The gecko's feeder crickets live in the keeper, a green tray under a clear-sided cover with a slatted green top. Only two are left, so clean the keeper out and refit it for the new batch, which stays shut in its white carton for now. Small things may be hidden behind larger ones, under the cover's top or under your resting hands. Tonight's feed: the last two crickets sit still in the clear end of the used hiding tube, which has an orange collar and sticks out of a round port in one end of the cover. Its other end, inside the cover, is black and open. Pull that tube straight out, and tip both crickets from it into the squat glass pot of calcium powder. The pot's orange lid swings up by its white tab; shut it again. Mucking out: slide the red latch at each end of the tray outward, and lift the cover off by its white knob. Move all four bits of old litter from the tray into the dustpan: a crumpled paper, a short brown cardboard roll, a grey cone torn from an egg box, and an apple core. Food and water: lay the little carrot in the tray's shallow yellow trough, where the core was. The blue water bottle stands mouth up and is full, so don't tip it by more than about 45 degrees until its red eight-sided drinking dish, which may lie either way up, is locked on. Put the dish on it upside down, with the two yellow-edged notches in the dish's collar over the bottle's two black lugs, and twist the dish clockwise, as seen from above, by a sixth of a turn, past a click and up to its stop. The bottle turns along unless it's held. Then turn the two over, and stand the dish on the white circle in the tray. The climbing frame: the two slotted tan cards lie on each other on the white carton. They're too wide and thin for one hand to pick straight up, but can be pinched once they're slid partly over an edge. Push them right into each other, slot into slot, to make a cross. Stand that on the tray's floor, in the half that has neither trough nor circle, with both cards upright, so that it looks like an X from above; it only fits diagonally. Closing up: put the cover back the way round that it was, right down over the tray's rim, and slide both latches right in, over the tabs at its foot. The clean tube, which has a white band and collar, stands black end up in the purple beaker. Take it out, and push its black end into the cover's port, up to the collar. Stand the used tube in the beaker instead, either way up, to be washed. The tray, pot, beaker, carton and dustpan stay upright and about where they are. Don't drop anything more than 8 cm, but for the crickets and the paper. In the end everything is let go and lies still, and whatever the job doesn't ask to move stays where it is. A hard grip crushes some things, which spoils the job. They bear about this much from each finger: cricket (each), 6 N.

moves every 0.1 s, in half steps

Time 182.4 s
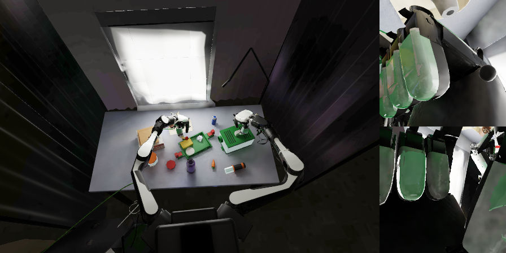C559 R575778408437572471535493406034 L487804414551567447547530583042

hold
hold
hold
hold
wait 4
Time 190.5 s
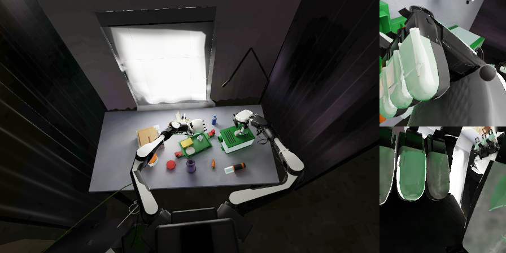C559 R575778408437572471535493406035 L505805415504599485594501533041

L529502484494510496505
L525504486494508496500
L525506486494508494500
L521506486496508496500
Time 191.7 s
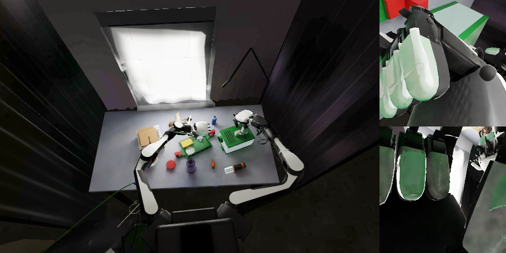C559 R575778408437572471535493406035 L513805410509597478597496523041

hold
hold
hold
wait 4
L500514502
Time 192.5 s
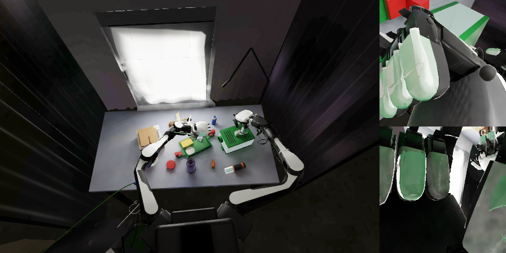C559 R575778408437572471535493406035 L513806410509597478597496523041

L500524504
L500530504
L502522500
L504518500
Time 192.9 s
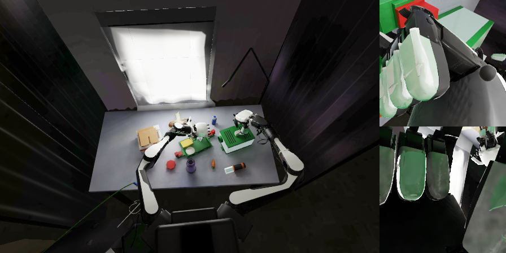C559 R575778408437572471535493406035 L513810411509597478597496523041

L504516500
L502518502
L502518500
L502518500
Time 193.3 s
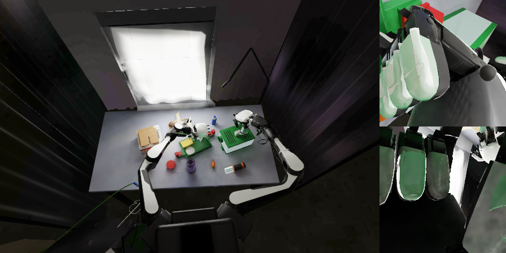C559 R575778408437572471535493406035 L513813411509597478597496523041

L504514500
L502508500500502500460
L502504500500502500460
L502500498500500500470
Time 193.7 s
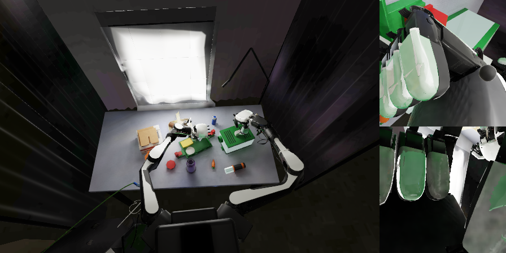C559 R575778408437572471535493406035 L513814411509597478597496522027

L502500498500500500477
L500500500500500500477
L500500500500500500477
hold
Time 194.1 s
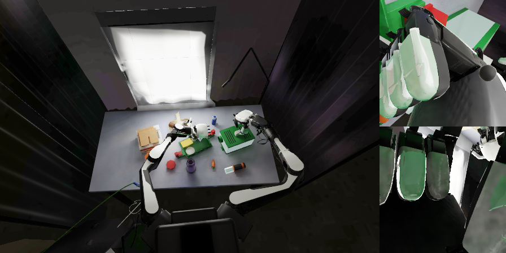C559 R575778408437572471535493406035 L513815411509597478597496522027

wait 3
L496470506500492496490
L489442511502486494490
L474438522505476492490
L459444533507468490490
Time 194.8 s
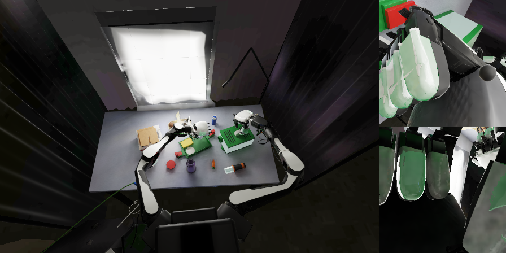C559 R575778408437572471535493406035 L514807412516597480594491532027

L441468538504460494490
L433484537502458496490
L430488543502458498490
L430490543502458500490
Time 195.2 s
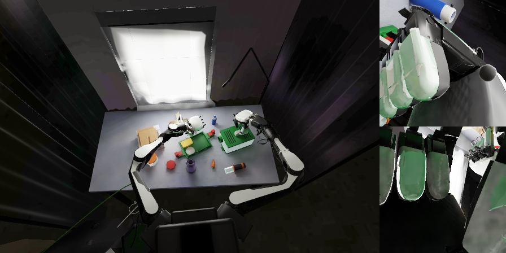C559 R575778408437572471535493406035 L504803419524596487582487556027

L432488549502458502490
L434488549502458502490
L438488551500458502490
L442490550500458502490
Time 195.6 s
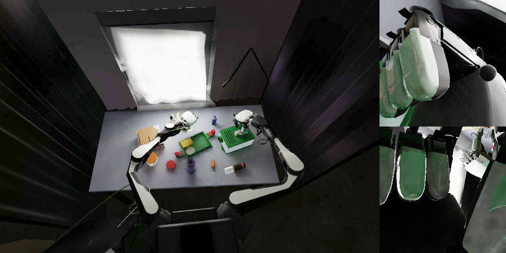C559 R575778408437572471535493406035 L494802427526596492566489574027

L446492550500458502490
L448494548498458502490
L455498543498458502490
L463500539498460502490
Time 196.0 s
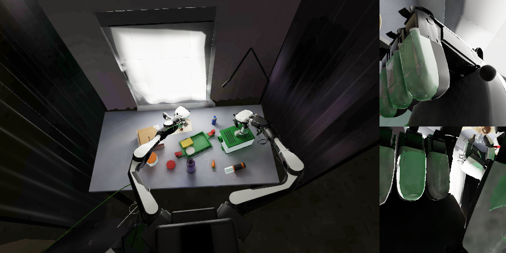C559 R575778408437572471535493406035 L481801436525597499540491591027

L469502536496460502490
L476504530494462502490
L490502519496476502490
L497506514496480502490
